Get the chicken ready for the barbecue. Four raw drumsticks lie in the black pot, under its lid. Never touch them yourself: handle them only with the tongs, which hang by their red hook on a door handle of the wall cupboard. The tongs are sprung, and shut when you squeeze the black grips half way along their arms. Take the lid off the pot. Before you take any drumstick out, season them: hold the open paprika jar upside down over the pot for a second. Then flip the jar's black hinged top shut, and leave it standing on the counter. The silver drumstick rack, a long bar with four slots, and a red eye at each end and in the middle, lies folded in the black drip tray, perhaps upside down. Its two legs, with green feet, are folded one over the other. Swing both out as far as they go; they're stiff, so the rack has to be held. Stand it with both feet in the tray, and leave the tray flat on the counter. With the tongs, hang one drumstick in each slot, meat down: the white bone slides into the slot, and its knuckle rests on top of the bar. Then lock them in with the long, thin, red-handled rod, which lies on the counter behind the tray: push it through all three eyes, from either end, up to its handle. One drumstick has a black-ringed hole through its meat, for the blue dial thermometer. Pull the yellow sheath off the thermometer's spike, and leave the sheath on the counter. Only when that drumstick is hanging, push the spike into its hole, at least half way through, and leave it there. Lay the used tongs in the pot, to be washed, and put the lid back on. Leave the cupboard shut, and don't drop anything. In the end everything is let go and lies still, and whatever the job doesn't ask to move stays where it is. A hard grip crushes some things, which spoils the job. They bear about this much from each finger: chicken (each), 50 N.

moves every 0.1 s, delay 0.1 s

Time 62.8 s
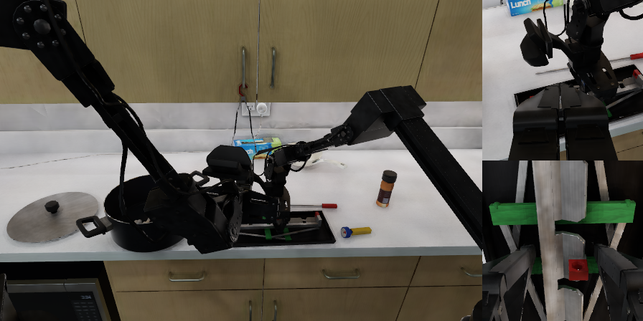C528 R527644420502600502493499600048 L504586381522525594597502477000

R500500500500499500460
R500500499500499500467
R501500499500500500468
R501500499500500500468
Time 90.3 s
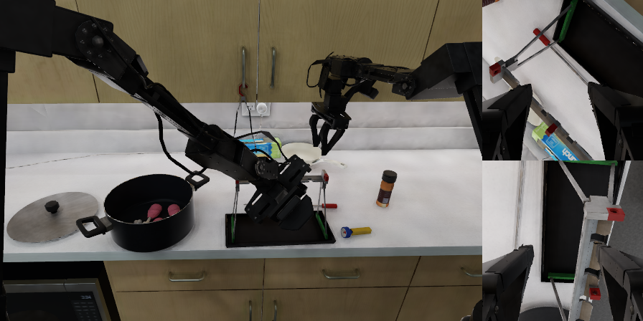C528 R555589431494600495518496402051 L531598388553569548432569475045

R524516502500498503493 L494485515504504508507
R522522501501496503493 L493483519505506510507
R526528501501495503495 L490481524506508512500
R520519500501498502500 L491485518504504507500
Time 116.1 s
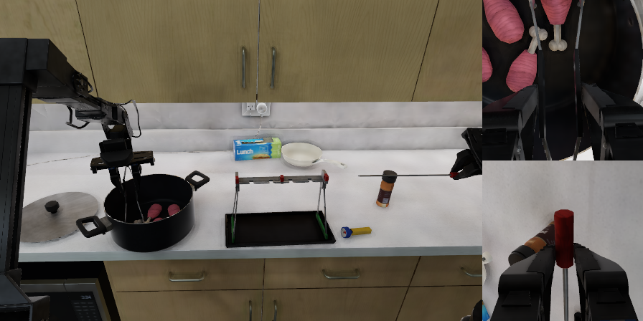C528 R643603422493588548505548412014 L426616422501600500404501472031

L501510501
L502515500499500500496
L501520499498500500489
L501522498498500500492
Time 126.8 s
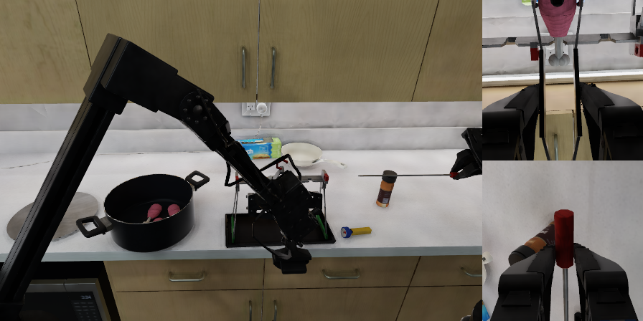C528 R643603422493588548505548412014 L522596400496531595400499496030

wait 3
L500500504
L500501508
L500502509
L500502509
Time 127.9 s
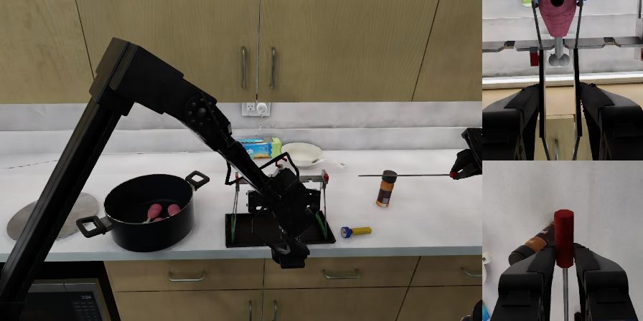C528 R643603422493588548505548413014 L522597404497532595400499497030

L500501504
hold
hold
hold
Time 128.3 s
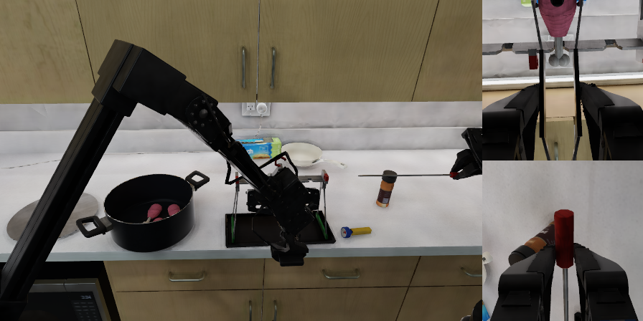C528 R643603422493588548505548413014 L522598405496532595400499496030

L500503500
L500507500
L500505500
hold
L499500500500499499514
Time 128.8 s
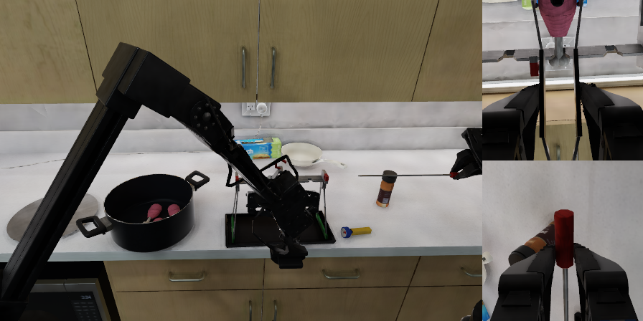C528 R643603422493588548505548413014 L522599405497532595400498497030

L499500500500499499506
hold
L500501499500500499495
hold
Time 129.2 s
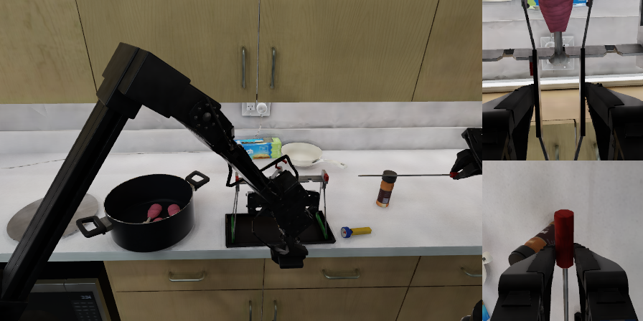C528 R643603422493588548505548413014 L522599405496532595400499497039

hold
hold
L500500500500500500507
hold
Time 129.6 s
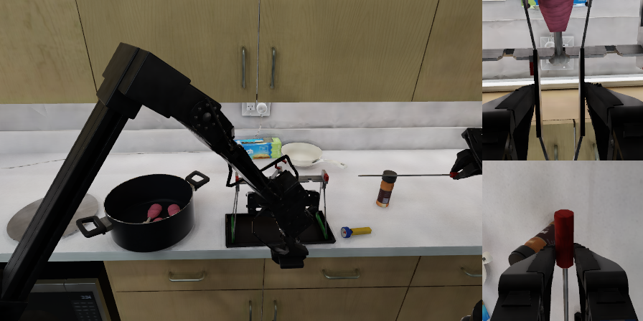C528 R643603422493588548505548413014 L522599405496532595400500496038

L500500487
L500500474
L493497465499498499490
L488491461498495497490
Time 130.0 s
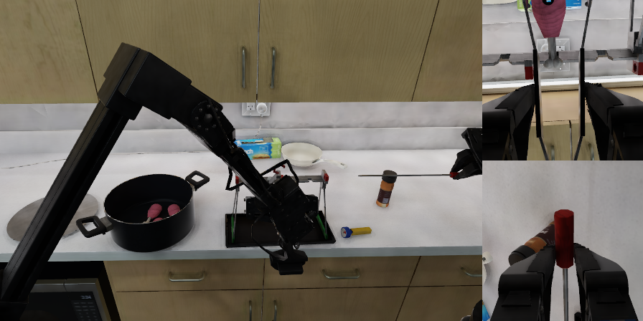C528 R643603422493588548505548413014 L521601401495532595400499495037

L475485476497490495493
L466484489496487493500
L465485498497487493500
L462487501497485492500
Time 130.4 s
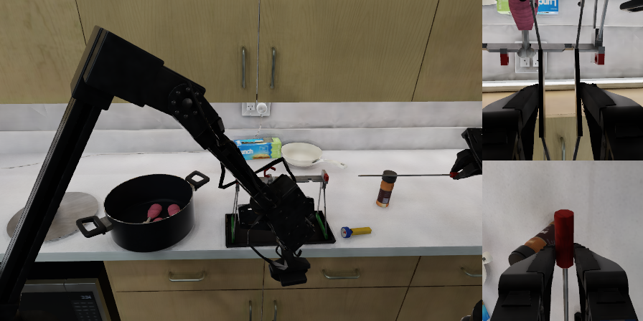C528 R643603422493588548505548413014 L513597393486536592401504484031

L459487503496484492507
L468490502497487493500
L469490504498486492500
L466490505498484490500
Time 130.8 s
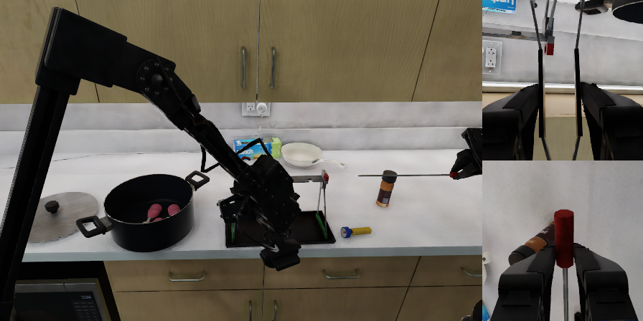C528 R643603422493588548505548413014 L501594394474541588406512467031

L463490508498481489500
L463491510499480488500
L467492512500480487500
L472491514501480487500
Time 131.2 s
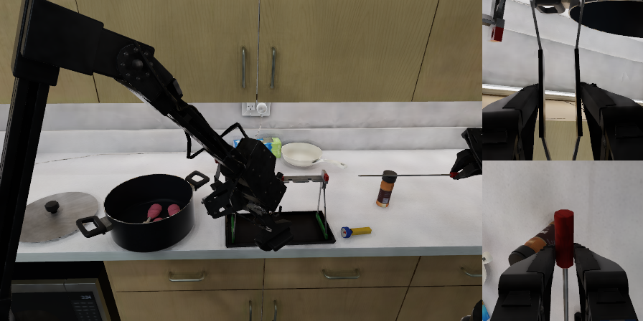C528 R643603422493588548505548413014 L490592396462545581416520449031

L474492517502480487500
L476492519503480486500
L476494520503480487500
L476497521503480487500
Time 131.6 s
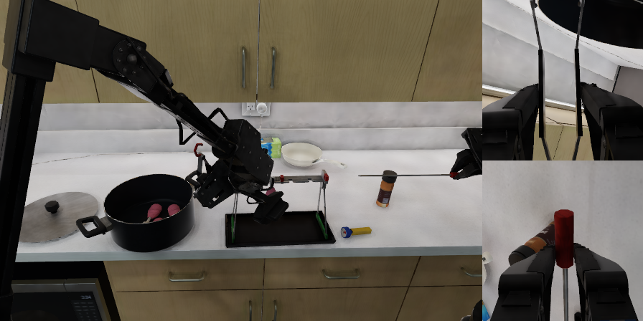C528 R643603422493588548505548413014 L478590402449551569438534430031

L476500521503480488500
L476502521503480488500
L477503522503480488500
L476504522503480487500
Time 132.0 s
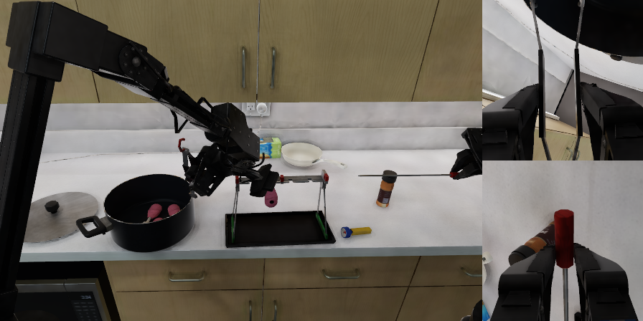C528 R643603422493588548505548413014 L469590409441556558462544419031

L475505521504480487500
L475505521504480488500
L475506520504481488500
L475507519504481488500
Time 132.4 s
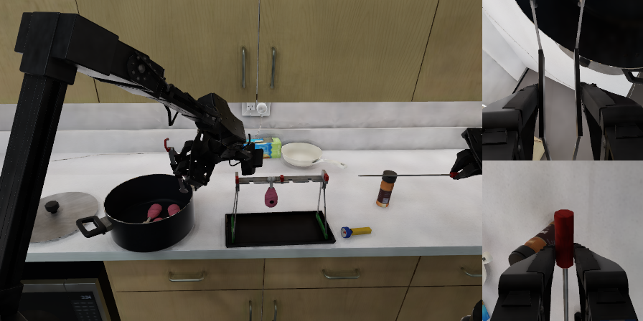C528 R643603422493588548505548413014 L460592415436563545490551415031

L475507517503480487500
L475508515503480487500
L475508514504480487500
L476509512504481487500
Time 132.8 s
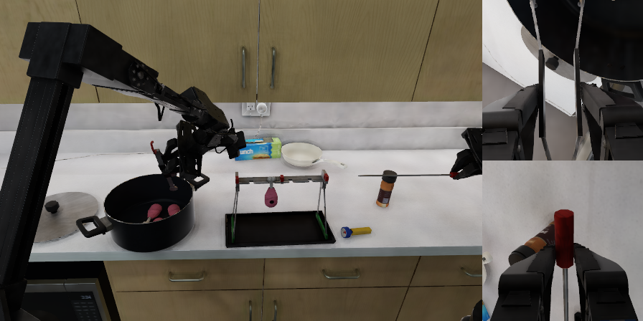C528 R643603422493588548505548413014 L451595419436569533514553417031

L477509511503481486500
L478509510503481486500
L479509508503481486500
L481509506503481486500
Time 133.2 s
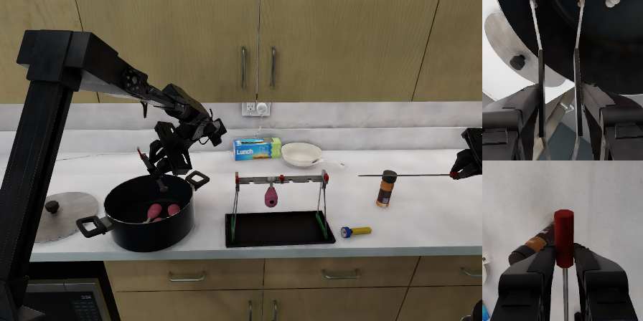C528 R643603422493588548505548413014 L442599422441578521541551425031

L483508505503482485500
L484508503503482485500
L487507502502482484500
L489506502502482484500
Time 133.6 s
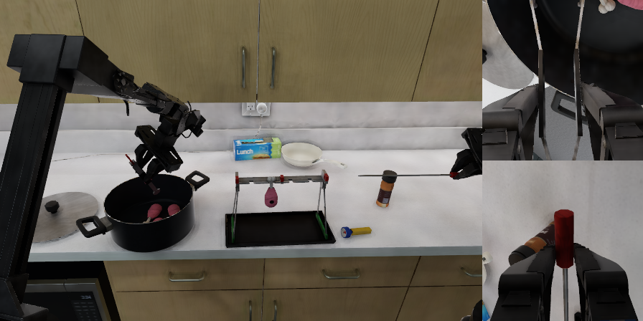C528 R643603422493588548505548413014 L435603422452588508568543440031

L493504501502482484500
L494503500503483484500
L498501499503484483500
L499500499503484483500
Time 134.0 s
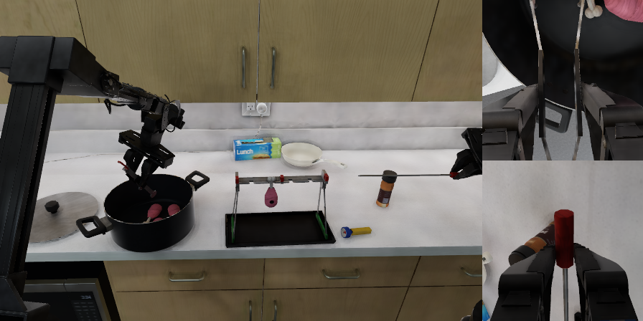C528 R643603422493588548505548413014 L432606420468595500586529457031

L501496499503484482500
L503493498503484482500
L504494500503485484500
L505497502503487485500
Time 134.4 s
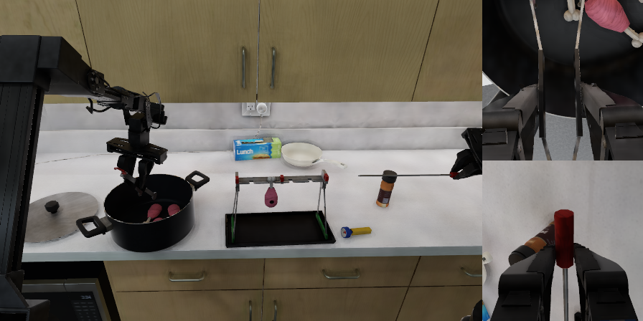C528 R643603422493588548505548413014 L432609418488599496596511475031

L504503506503492490500
L502508508503496495500
L501511508502499498500
L502510508
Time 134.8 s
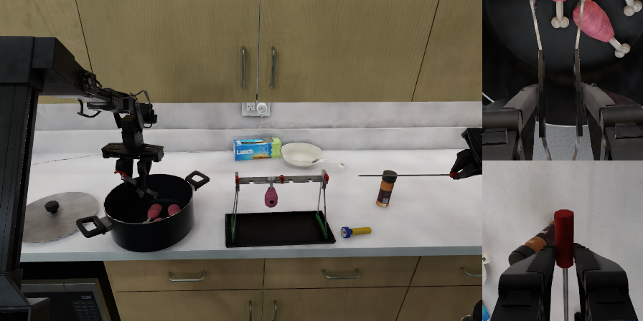C528 R643603422493588548505548413014 L432611419498600496599501484031

L501507508
L500505509503499499500
L501505509503499499500
L500504510503499499500
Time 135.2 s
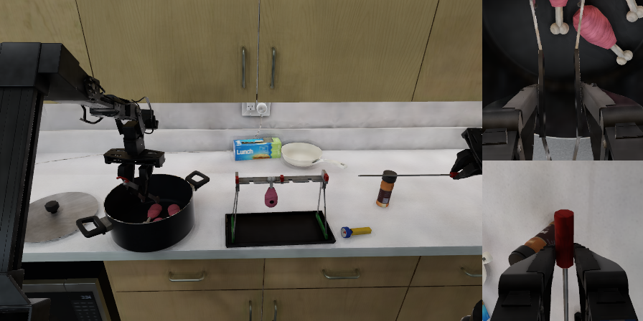C528 R643603422493588548505548413014 L432615420498600496599501485031

L499504509
L500501508
L500498507
L500496507
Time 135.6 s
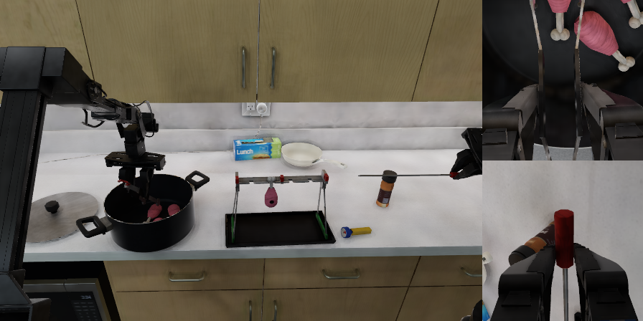C528 R643603422493588548505548413014 L432617420499600496599501485031

L499496507
L500496506
L500497504
L500498503
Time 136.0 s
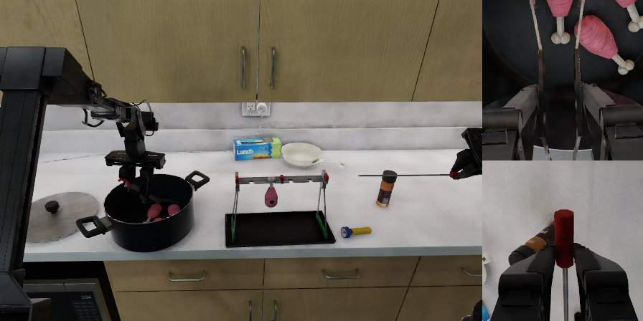C528 R643603422493588548505548413014 L432617421499600497599501485031

L500498502
hold
hold
hold
L501504501500501500514
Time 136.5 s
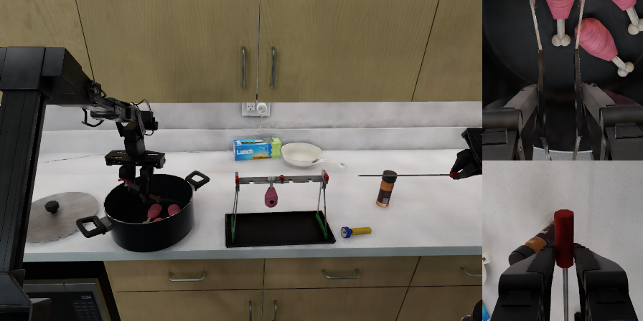C528 R643603422493588548505548413014 L432617422499600498599500486031

L502508502
L503514502500500500496
L503518501500500500489
L502519500499501500493
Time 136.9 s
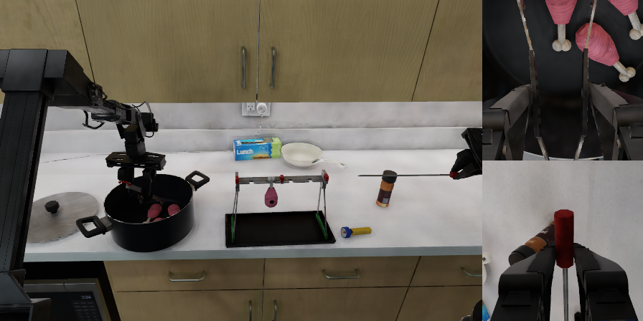C528 R643603422493588548505548413014 L432618423499600499599501486043

L503517499
L503515499
L503510500
L503509499
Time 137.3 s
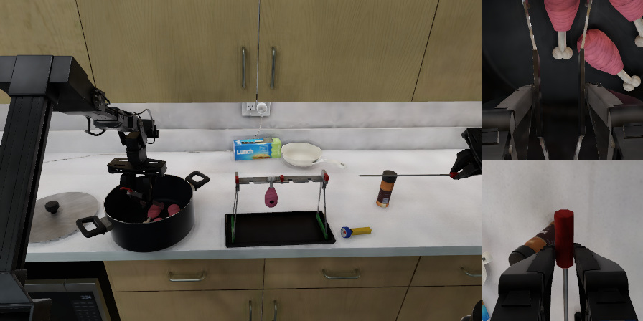C528 R643603422493588548505548413014 L432624423499600499599500486038

L503509499
L504511499
L504512498
L503510498
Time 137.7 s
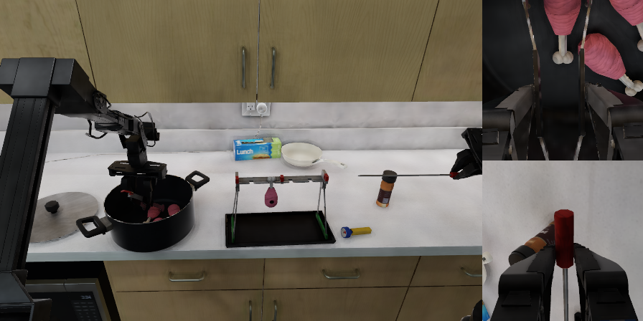C528 R643603422493588548505548413014 L432626423499600499599501486038

L503507498
L503506498
L503505497
L503504498
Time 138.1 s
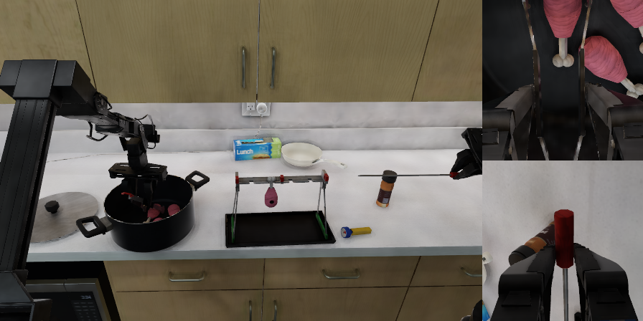C528 R643603422493588548505548413014 L432627423499600499599501486038

L503504497
L503503498
L502503498
L502503498
L502501498
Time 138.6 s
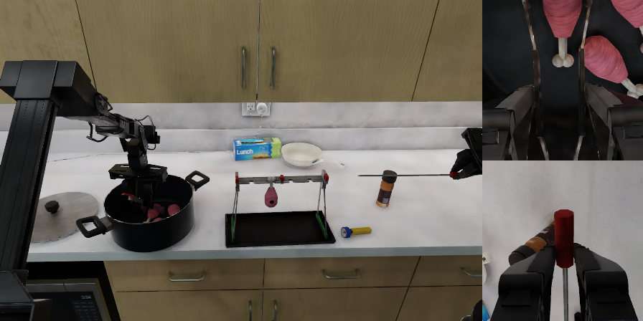C528 R643603422493588548505548413014 L432628423499600499599500486038

L501501498
hold
hold
hold
hold
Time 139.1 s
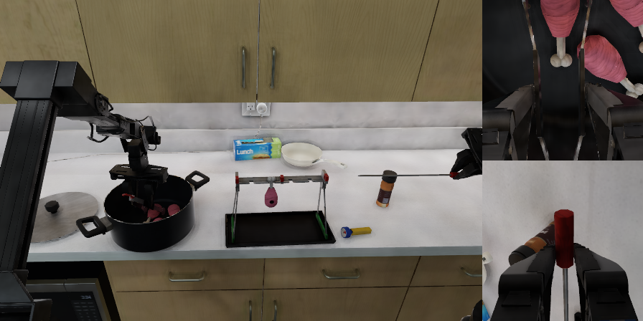C528 R643603422493588548505548413014 L433628423499600498599500485038

hold
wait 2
L500499501501500500462
L500499501501500500462
L500499501500499500471
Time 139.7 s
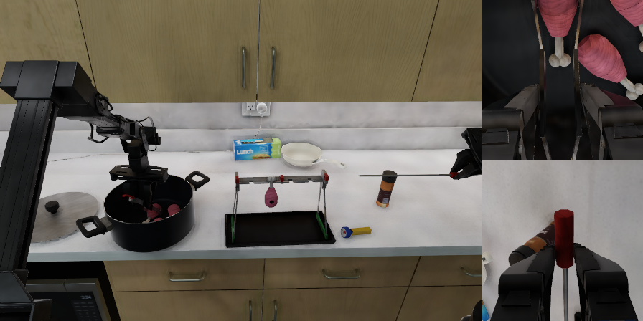C528 R643603422493588548505548413014 L433628423499600498599500485030

L500498501500500500471
L500499500500500500471
hold
L500498501
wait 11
L500476501
L500452501
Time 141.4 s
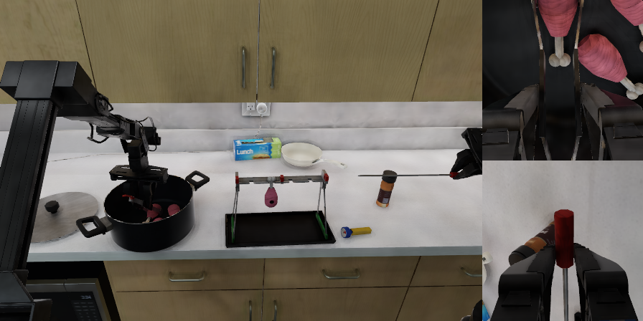C528 R643603422493588548505548413014 L433628422499600497599500485030

L503440501501504501490
L506443499501508503490
L513455494499515505490
L516465490498519507490
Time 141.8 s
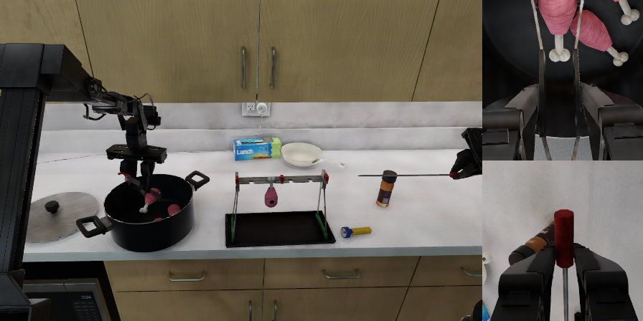C528 R643603422493588548505548413014 L434611421497600496598502480030

L519471488497521508490
L518473486497522508490
L518477482496521509490
L517479482496520509490
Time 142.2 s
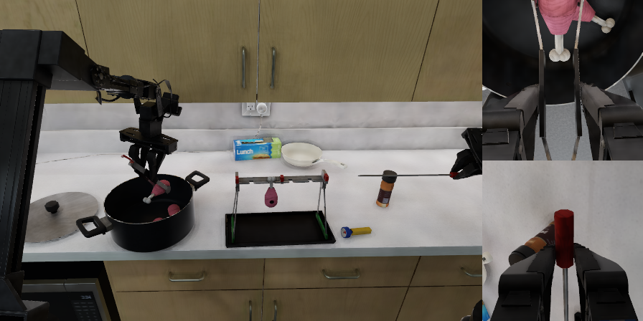C528 R643603422493588548505548413014 L441600417488599494589508455030

L518482481496520510490
L518483481496521511490
L518486481497521512490
L518487482497520512490
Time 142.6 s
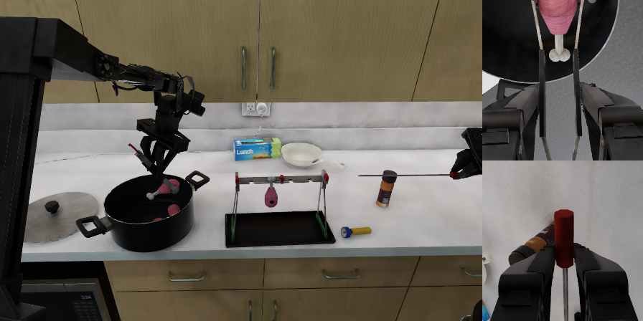C528 R643603422493588548505548413014 L448593411475597494573515433030

L519490482498520512490
L519492483498520512490
L519494484499520513490
L520495485500520513490
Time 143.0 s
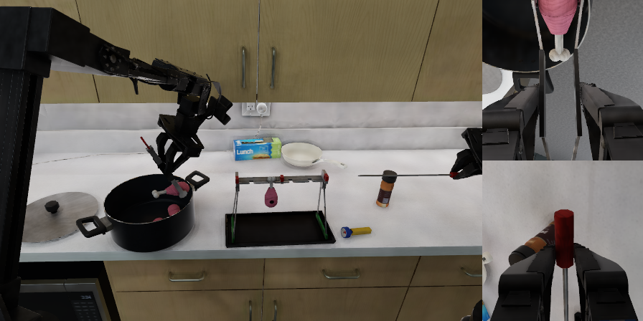C528 R643603422493588548505548413014 L456589405461592500552522417030

L520497485500520513490
L521498487501521513490
L521500488502521513490
L522502489502521512490
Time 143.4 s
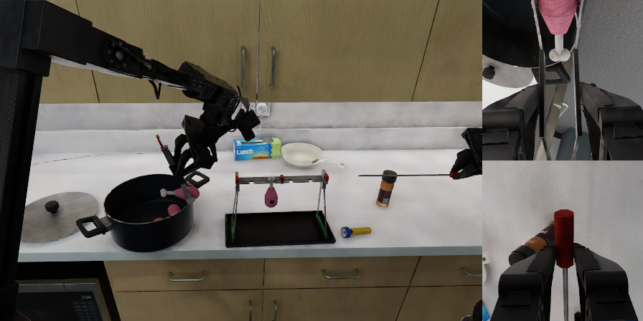C528 R643603422493588548505548413014 L463588400450586510530527408030

L524504490503521512490
L525504491503521511490
L526505492503521511490
L527505492504521511490
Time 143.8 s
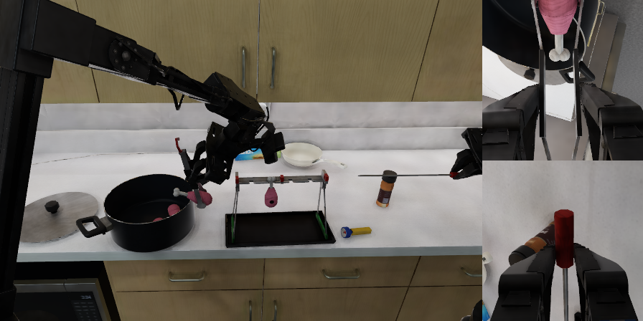C528 R643603422493588548505548413014 L474588397444578528498533405030

L528506493504521511490
L530509493504522510490
L531511493504522510490
L531513493503522511490
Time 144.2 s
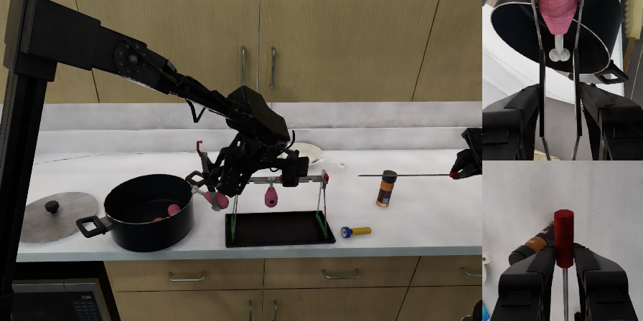C528 R643603422493588548505548413014 L485588394446570546471536411030

L533514492503522511490
L534516492503522511490
L535516492503523511490
L537516492503523511490
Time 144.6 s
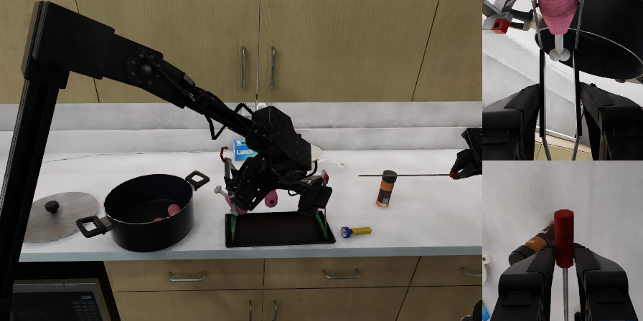C528 R643603422493588548505548413014 L497590392454562563446536424030

L538516492503522512490
L539517492503522512490
L540515493503522512490
L542513493504521512490
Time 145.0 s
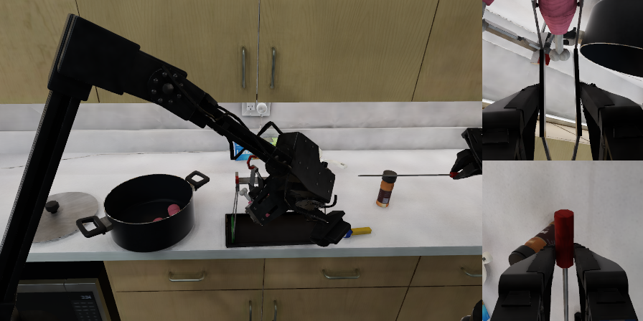C528 R643603422493588548505548413014 L509593390464556575427532440030

L529510496503514508490
L529509497503514508490
L533509498504516511490
L527509498504512509490
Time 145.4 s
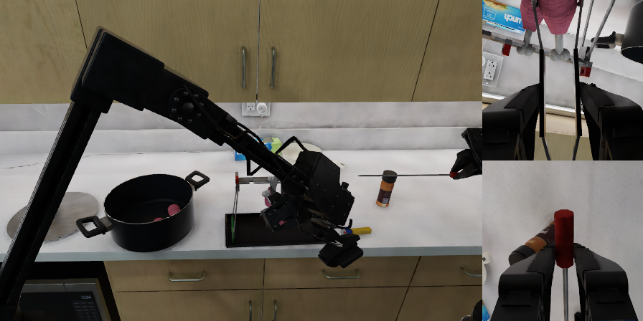C528 R643603422493588548505548413014 L521595388475551582413526458030

L532508496505513509490
L536507498506515512490
L528507500504512510490
L530505500506512510490
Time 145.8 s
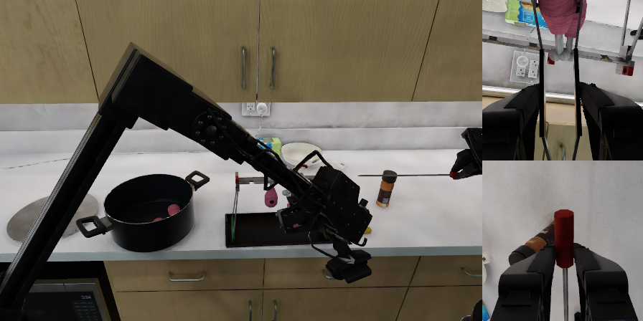C528 R643603422493588548505548413014 L533596388485544589404516476030

L534503502507512512490
L528504501506510510490
L524503506506508509490
L521502511506507509490
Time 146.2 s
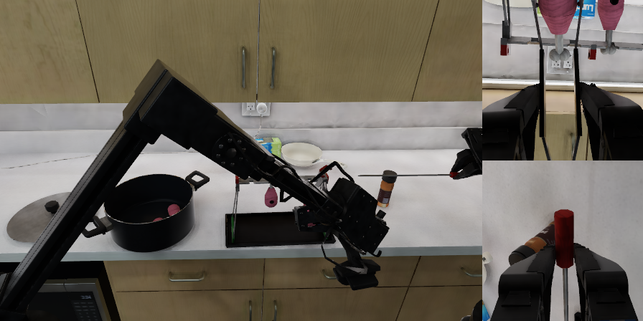C528 R643603422493588548505548413014 L543595389492537593401507489030

L516503512505506508490
L508504514503503505490
L503505516502501503490
L499505517
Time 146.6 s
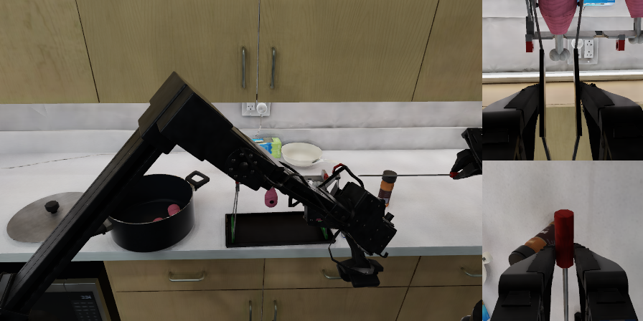C528 R643603422493588548505548413014 L549594391496533594400501495030

L498505515
L499506513
L500506512
L500506512
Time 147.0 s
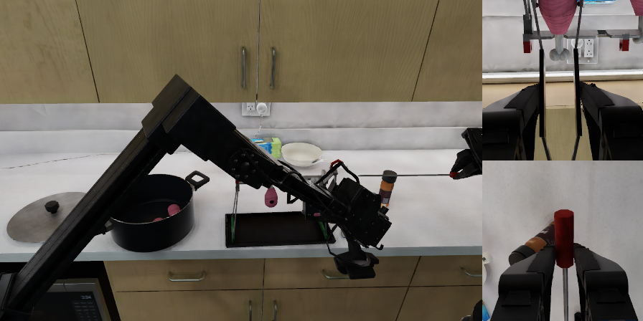C528 R643603422493588548505548413014 L549594395495532595400501495030

L499506512
L499506509
L499506505
L499505504
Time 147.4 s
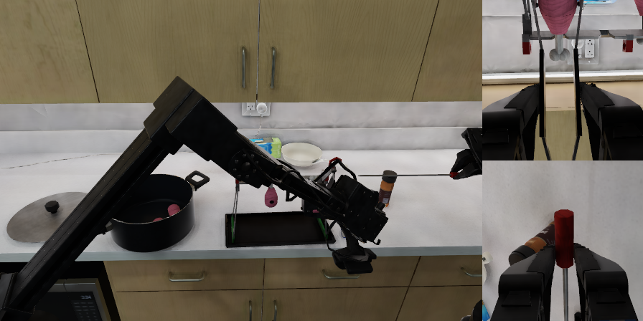C528 R643603422493588548505548413014 L549594398495532595400501495030

L499505503
L499505503
L499506503
L499504503
L499503502
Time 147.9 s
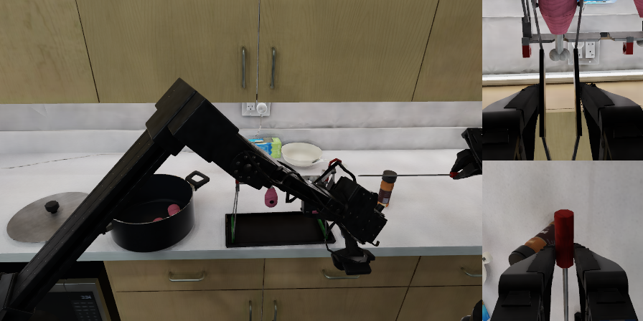C528 R643603422493588548505548413014 L549596398495532595400500495030

hold
hold
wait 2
L500500499503500500490
L500500498506500500490
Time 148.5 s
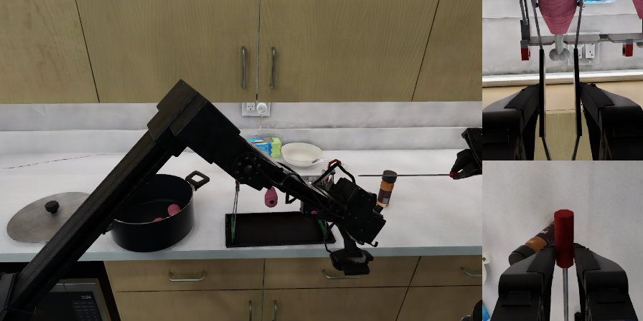C528 R643603422493588548505548413014 L549596399495531595400499495030

L500500496508500500490
L499502496508500500490
L501504494509501501490
L501506494509501501490
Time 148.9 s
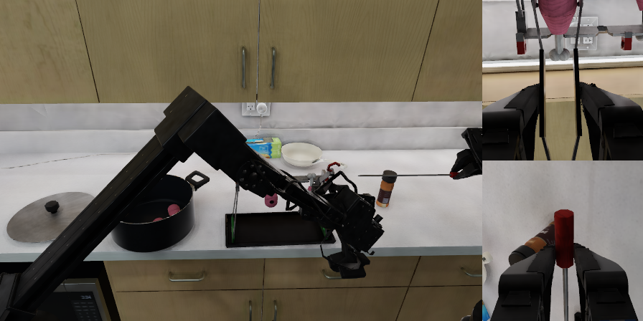C528 R643603422493588548505548413014 L548596400494522597400500494030

L501506494506501501490
L501503495
L501501496
L501501496
